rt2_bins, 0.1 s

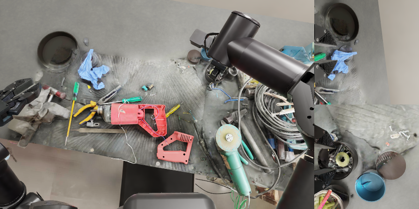R 533 -198 59, 5 -15 -99, 86 -50 12, 40. L 374 439 221, 75 -33 -58, -38 -92 3, 27. Camera 215 24 866, 19 2 -98, 9 -100 0

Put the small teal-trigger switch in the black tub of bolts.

0 125 135 131 128 129 144 155 128 128 128 128 128 128 189
